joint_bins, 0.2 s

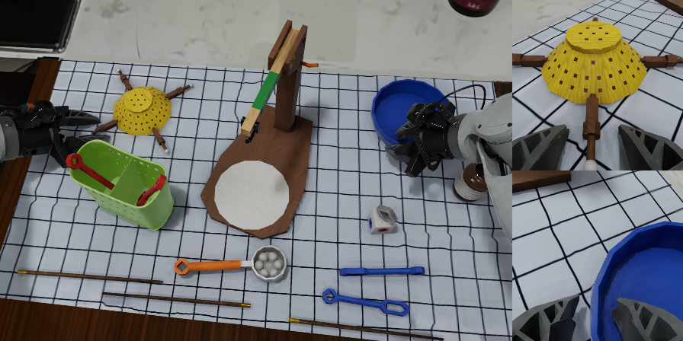R joints -63 -49 68 -78 -5 27 62, 520 -243 38, 37 45 -81, 86 -49 13, 31. L joints 60 -50 -78 -44 -8 -4 -70, 520 332 10, 48 -67 -57, -81 -59 0, 39. Camera 88 -12 806, 42 3 -91, 8 -100 0

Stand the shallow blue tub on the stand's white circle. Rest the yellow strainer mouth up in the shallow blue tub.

128 128 128 128 128 128 128 83 127 128 128 129 128 128 128 106
